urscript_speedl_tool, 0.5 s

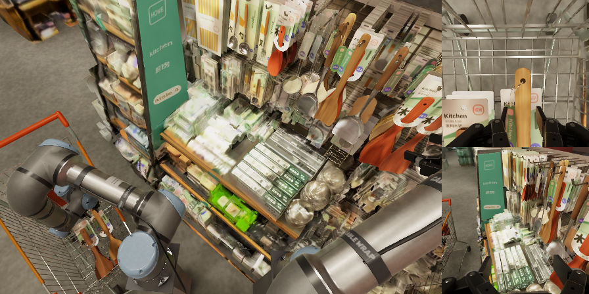R 445 468 315, -44 53 72, 86 1 51, 88. L -712 1401 469, 6 100 -6, 74 0 67, 43. Camera 1884, 1 84 55, 100 -1 0

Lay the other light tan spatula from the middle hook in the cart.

speedl(in_tool([0.000, 0.000, 0.000, 0.00, 0.00, 0.00]), a=5) # right
rq_move(0) # right
speedl(in_tool([-0.043, -0.023, -0.275, 0.01, 0.08, 0.00]), a=5) # left
rq_move(128) # left
